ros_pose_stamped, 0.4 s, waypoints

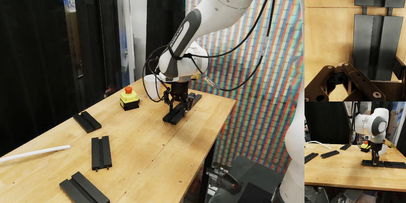R 506 -240 12, 0 1 -100, -99 -15 0, 64. Camera 66 455 508, 57 -67 -47, -76 -65 0
pose: {position: {x: 0.5065, y: -0.2401, z: 0.0120}, orientation: {x: -0.759, y: 0.651, z: 0.002, w: 0.004}}
gripper: {position: 0.0642}

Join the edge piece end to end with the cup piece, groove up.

pose: {position: {x: 0.5073, y: -0.2387, z: 0.0080}, orientation: {x: -0.760, y: 0.650, z: 0.004, w: 0.001}}
gripper: {position: 0.0882}
